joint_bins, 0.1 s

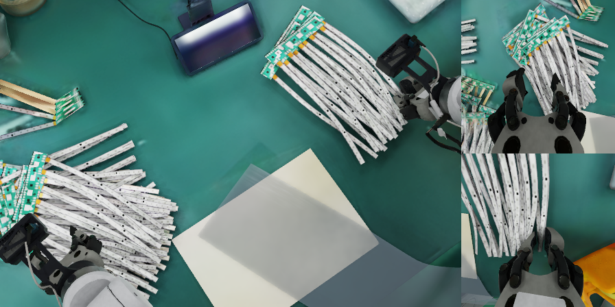R joints -97 -3 70 -107 -8 14 28, 372 -429 42, 47 6 -88, 13 -99 1, 16. L joints 81 -98 -80 -108 104 17 -66, 477 203 99, 67 15 -73, 21 -98 -2, 50. Camera 254 28 1018, 20 -14 -97, -57 -82 0

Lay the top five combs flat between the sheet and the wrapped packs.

130 125 128 131 125 126 132 0 127 131 131 130 128 133 127 103
